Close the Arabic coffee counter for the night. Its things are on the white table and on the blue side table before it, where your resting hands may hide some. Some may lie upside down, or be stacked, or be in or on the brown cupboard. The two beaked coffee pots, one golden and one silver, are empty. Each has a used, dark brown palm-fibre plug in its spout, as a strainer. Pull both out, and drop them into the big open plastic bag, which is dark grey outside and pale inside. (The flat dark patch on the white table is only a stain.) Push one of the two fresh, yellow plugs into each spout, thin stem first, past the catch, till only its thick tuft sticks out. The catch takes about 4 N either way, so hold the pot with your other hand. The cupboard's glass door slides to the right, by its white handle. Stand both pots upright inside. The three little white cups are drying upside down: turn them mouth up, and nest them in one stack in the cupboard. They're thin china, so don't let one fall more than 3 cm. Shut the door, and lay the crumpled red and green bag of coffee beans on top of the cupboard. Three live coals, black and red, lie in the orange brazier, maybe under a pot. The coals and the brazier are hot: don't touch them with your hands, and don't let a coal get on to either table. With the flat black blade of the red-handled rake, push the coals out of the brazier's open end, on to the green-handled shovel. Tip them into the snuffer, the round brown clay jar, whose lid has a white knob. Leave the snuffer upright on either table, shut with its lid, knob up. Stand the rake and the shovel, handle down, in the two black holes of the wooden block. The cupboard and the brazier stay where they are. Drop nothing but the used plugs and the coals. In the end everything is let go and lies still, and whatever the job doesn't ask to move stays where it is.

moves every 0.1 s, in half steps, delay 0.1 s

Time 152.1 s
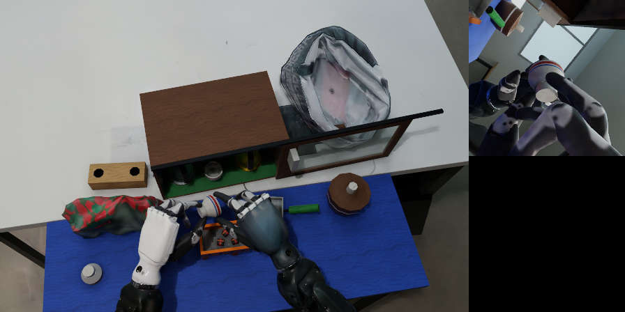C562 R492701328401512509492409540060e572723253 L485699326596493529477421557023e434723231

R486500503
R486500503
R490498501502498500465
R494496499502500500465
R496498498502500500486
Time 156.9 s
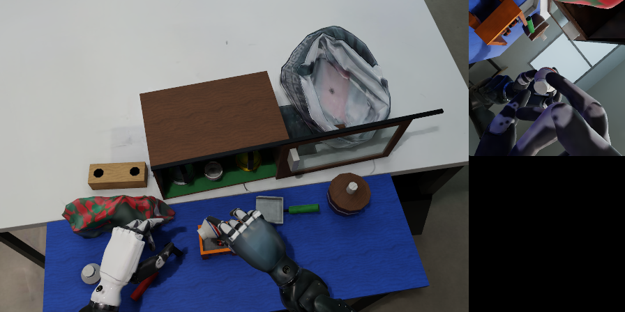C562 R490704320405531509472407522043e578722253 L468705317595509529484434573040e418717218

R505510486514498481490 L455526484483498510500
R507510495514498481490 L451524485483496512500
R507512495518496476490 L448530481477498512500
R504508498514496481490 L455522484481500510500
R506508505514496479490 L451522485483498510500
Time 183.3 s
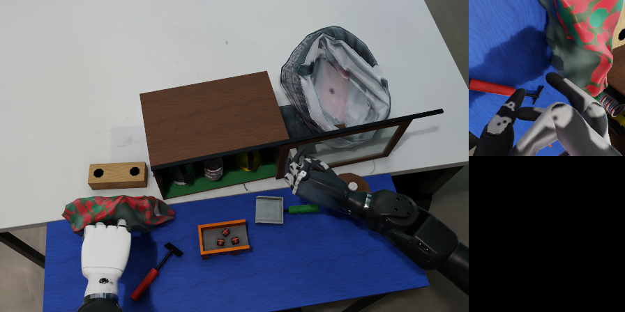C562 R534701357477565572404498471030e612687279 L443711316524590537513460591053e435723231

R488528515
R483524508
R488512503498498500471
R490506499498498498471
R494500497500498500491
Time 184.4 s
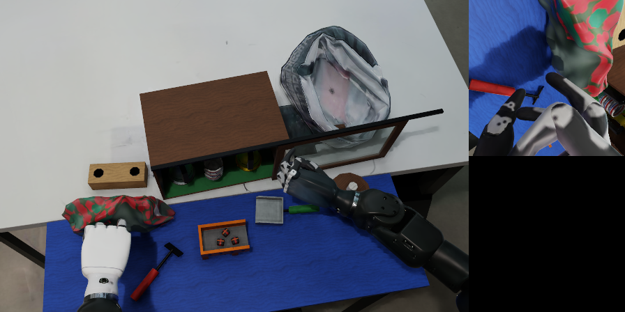C562 R529705359478566572404499471013e607689281 L443711316524590537513460591053e435723231

R435500484
R433500483
R425500483
R431500483
R429500483
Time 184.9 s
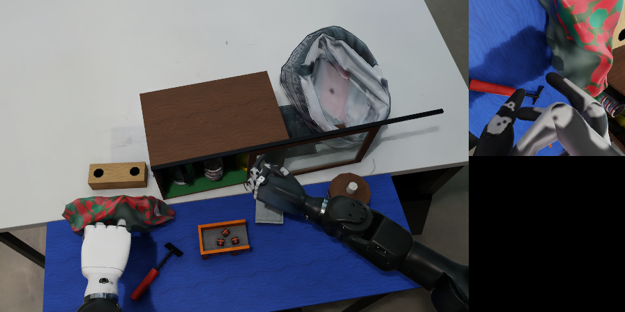C562 R513705355478566572404499471014e598693284 L442711316524590537513460591053e435723231

R423500482
R429500483
R429500483
R423502482e446500521
R431502485e452494519
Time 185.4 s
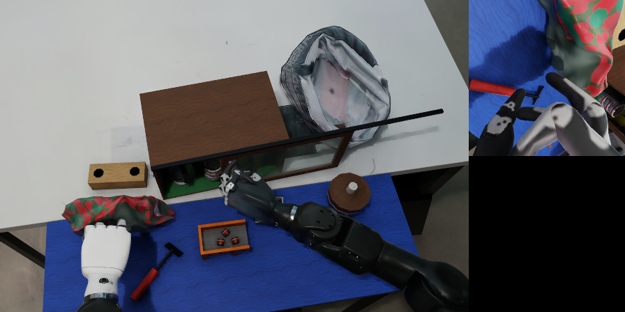C562 R499705352477566572404499471014e588695287 L442711316524590537513460591053e435723231

R431500485
R427498485
R435502486
R433502485
R433502485
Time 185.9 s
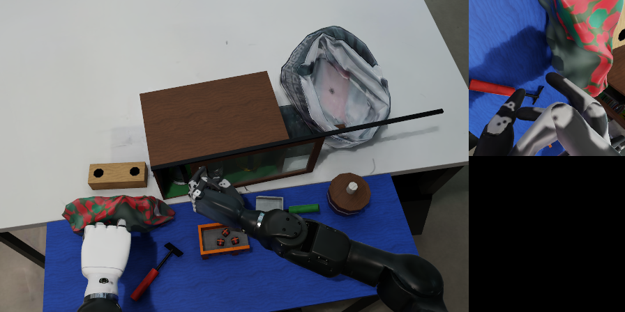C562 R483705349477566572404499470014e576695290 L442711316524590537513460591053e435723231

R449502489
R457502490e463492508
R461502490500500498490e467490509
R470502495
R478500496
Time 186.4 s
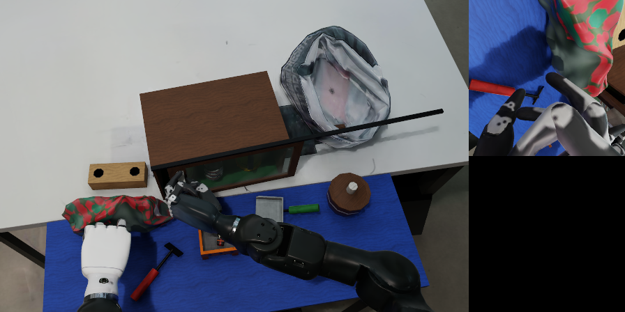C562 R473705346477566572405499470014e567695291 L442711316524590537513460591053e435723231

R482502496
R482502496
R482502496
R482502496
R482502496
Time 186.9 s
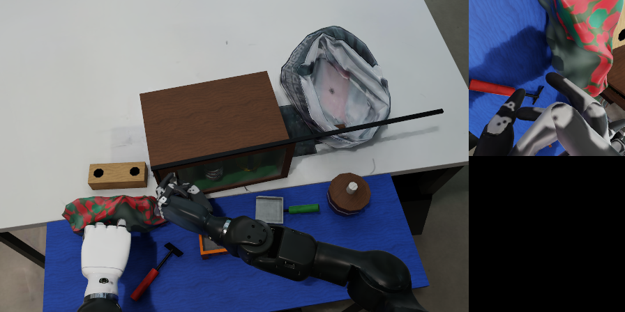C562 R469705345477566572405499470014e563695291 L442711316524590537513460591053e435723231

R486502497
R486502497
R486502497
R488500497
R494502499500502500520
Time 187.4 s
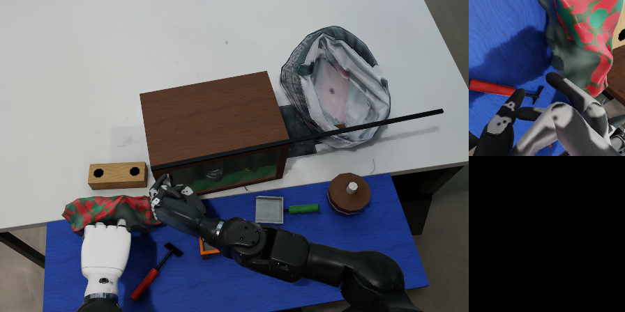C562 R466705345477566572405499470014e561695291 L442711316524590537513460591053e435723231

R496502500500500500520
R496502498500500500512e497492506
R498500498500500500505e499492506
hold
hold
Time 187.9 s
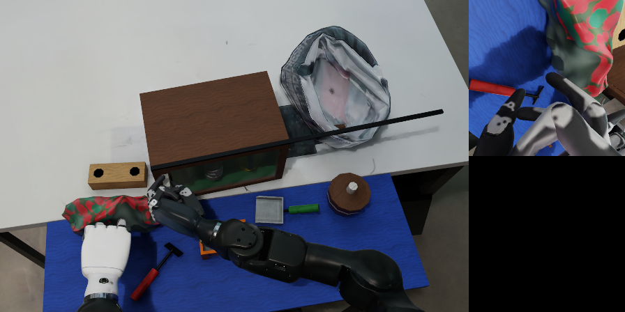C562 R465706344478566572404500471024e560694292 L442711316524590537513460591053e435723231

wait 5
R503486490 L493502527497494510500
R508472483 L484504557494490521500
R508474485 L495500552496494516500
R521474488496502504500 L497496554498494516500
R537472488491506507500 L488498563496492522500
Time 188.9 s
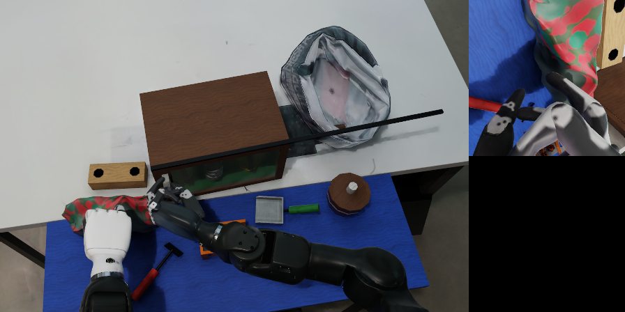C562 R466702341477566571404499470024e562693292 L439712324510593535511464593053e436721239

R537478492493506505500 L495496554496496516500
R554496499492510503508e548490507 L500498544499496512500
R572500507490514503508e560488506 L496506538499494512500
R577494514494514501506 L499514534497494510500
R581498518494516501500 L502506520
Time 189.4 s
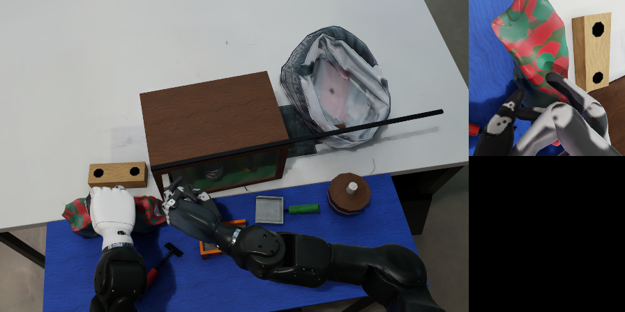C562 R476697340479571568403492477029e571692293 L436714335494595532510469595053e438718247

R585510516492518501500 L505500509
R585516514490518501500 L502498502
R585520514488518501500e557496490
R585522516488520499500e555494489
R583520518492520499500
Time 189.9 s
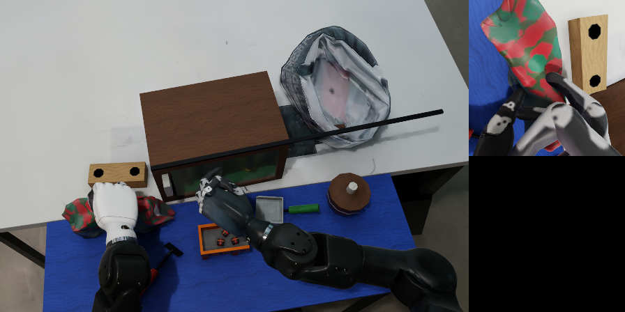C562 R494697343485575564401488492029e583692291 L436714336492595531510470595053e439718249

R581526514490520499500
R581532514488522499500
R579532514488520501500
R577534512488520501500
R581538512488520501500
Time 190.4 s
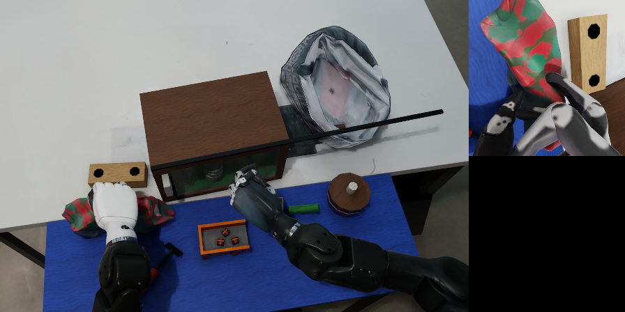C562 R511702346494580559401487508029e592692287 L436714336493595531510469595053e439718249

R577538510488518501500
R579540510488518499500 Le510502501
R576540507490518499500 Le510502501
R568536507490516499500
R552530505492510499500
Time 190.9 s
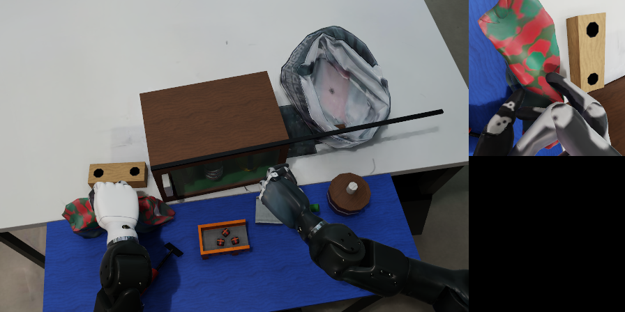C562 R527709349501585553403487522029e600694282 L437714337493594532510469594053e440718249

R544524506494508499500
R538522504494508501500
R532518503496506500500
R526516501496504500500
R522514500
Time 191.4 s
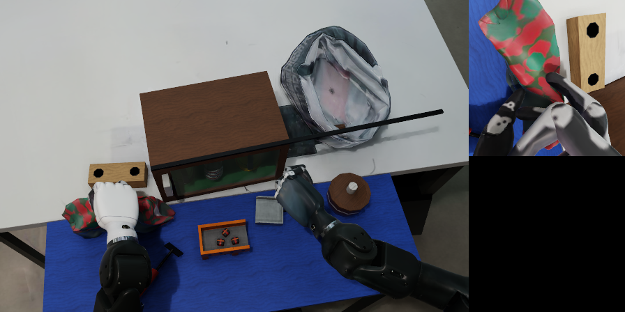C562 R535713350503587549405488529030e605694279 L436714337493595532510469595053e440718249

R522512502498504500500
R520512502496506500500
R520512502
R518510502
R516510500
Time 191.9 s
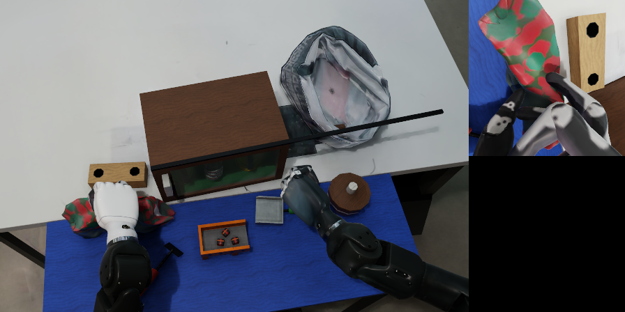C562 R538715350504588547406488531030e606694278 L436714337493595532510469594054e440718249

R508506499
R504504498
hold
R502502500
R502502498
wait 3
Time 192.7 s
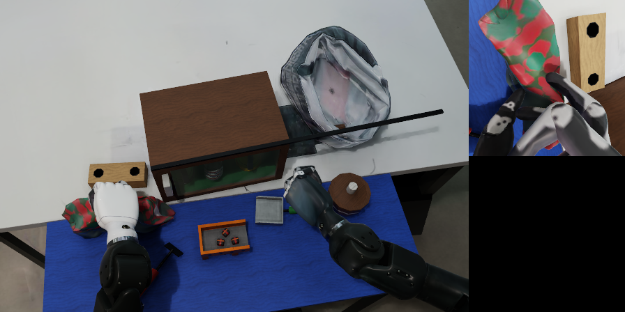C562 R540716350505588547406488532030e607694277 L436714337493595532510469594054e440718249

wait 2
L502514504500504500500
L501528508498506500500
L499532506
L502526504
L502514502500500500460
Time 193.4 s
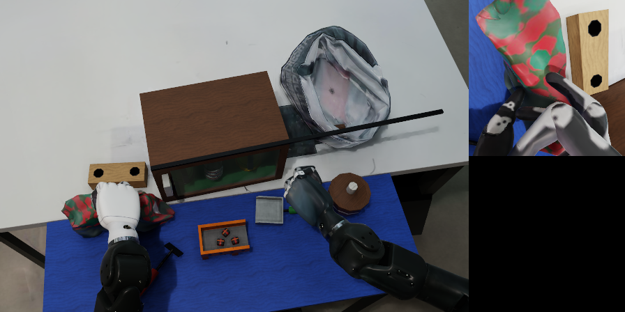C562 R540716350505588547406488532030e607694277 L436718338493595532513469594054e440719248

L502508500500500500460
L502508498498500500463
L500510496496498498476
L500510496496498498483
L500508496498498500489
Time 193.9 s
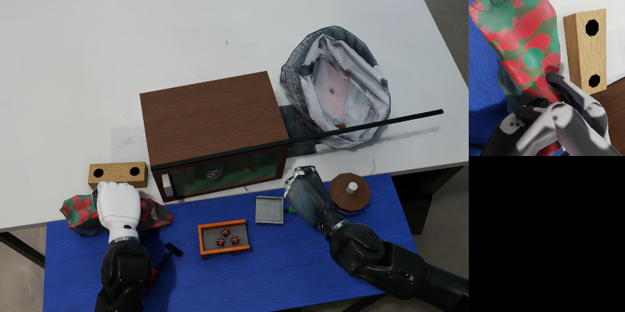C562 R540716350505588547406488532030e607694277 L437718339493594533513468594013e440719247

L498506498498498500491
L500508498498500500491
L498506498498500500491
L496492498
L496476500
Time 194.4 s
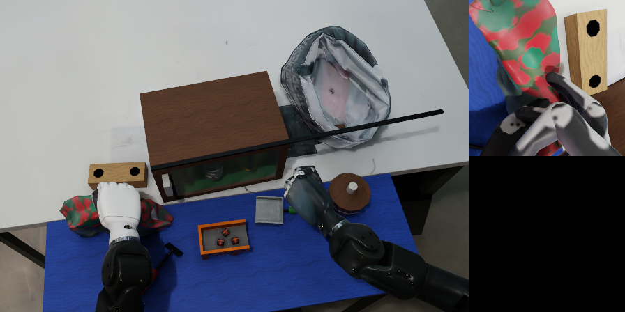C562 R540716350505588547406488532030e607694277 L437718339493594533512468594011e440719248

L498460502
L501444506
L501452508508502501492
L501466510508502501492
L501480508
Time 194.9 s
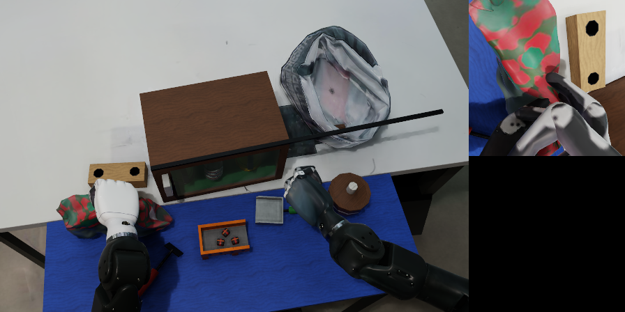C562 R540716350505588547406488532030e607694277 L437714338494595530512471595011e440717251

L501484506
L501484506
L501484506
L500486504
L500490502
L500496502
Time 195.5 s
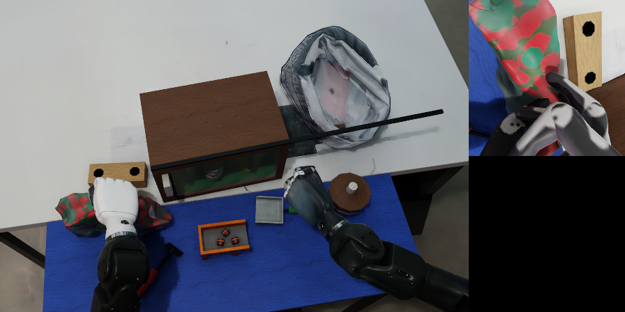C562 R540716350505588547406488532030e607694277 L437712338493595530512470595011e440717251

hold
hold
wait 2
L500512500506500501492
L500522500508500503492
L501532494506498503492
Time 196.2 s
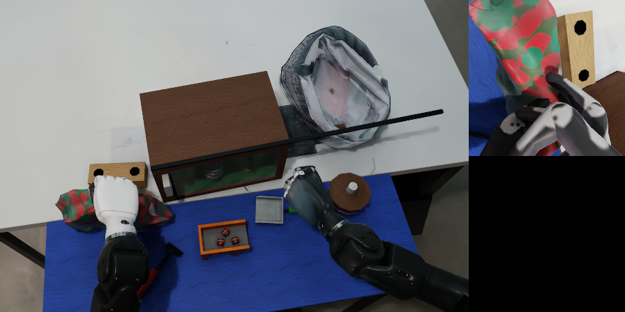C562 R540716350505588547406488532030e607694277 L436712339493593536513466593010e440717250

L503528494
L505522494502500500492
L500518496504500500492
L502518496
L500516496500498500540
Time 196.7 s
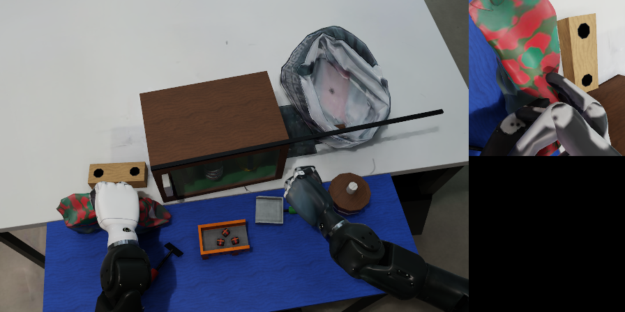C562 R540716350505588547406488532030e607694277 L436715339492592539513463592010e440720246

L502508498502498500540
L502506496500500498538
L502506496498500498521
L500504498500500500510
L502504498
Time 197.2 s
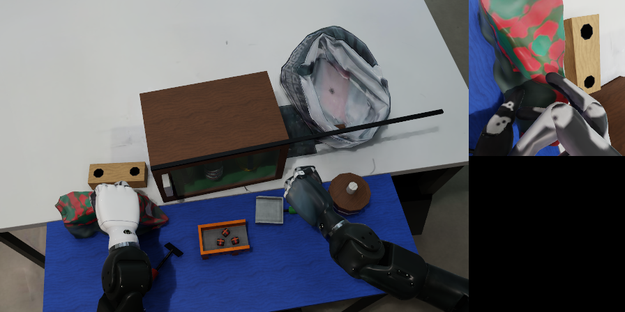C562 R540716350505588547406488532030e607694277 L436716338491592539513462592057e441720245

hold
hold
hold
L498500500490490501500
L496498498482480502500
L502488504482480502500
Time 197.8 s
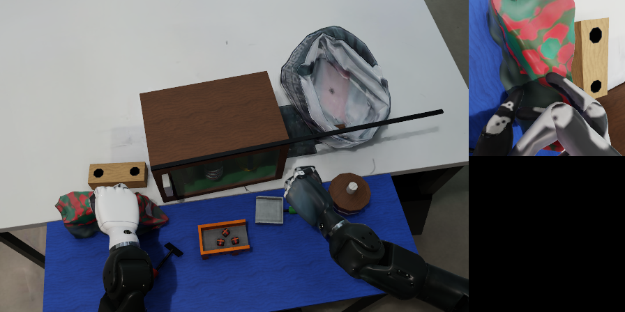C562 R540716350505588547406488532030e607694277 L435718337489594534507467594058e442720246

L505488507482482500500
L503490506480480500500
L502490504480480502500e554480548
L503490506490490501500e543490528
L509496507
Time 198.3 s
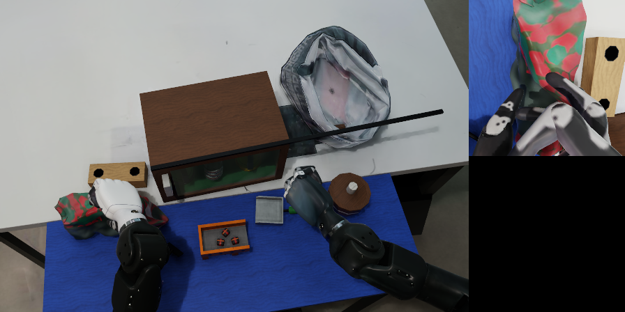C562 R540716350505588547406488532030e607694277 L434717337483597515491483598058e449716257

L504498502
hold
hold
hold
L489504505486496503500
L481506508473492505500
